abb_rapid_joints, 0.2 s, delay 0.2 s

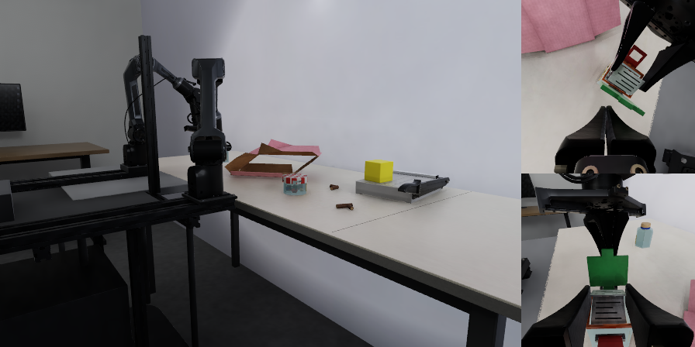R joints 59 116 -41 -18 -57 7, 215 123 98, 27 92 -26, 96 -29 -1, 41. L joints -3 89 -48 -29 59 86, 238 188 111, -6 -40 -92, -95 -24 17, 0. Camera -471 -1174 271, 58 79 -18, 80 -60 -1
T_ROB_R: MoveAbsJ [59.2,115.8,-40.8,-17.9,-57.4,6.7], vmax, fine, tool0;
T_ROB_R: g_MoveTo 40.9;
T_ROB_L: MoveAbsJ [-2.7,88.7,-48.4,-29.2,59.3,86.3], vmax, fine, tool0;
T_ROB_L: g_MoveTo 0.0;

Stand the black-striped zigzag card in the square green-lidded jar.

T_ROB_R: MoveAbsJ [59.3,117.9,-40.0,-16.2,-60.7,4.9], vmax, fine, tool0;
T_ROB_R: g_MoveTo 36.8;
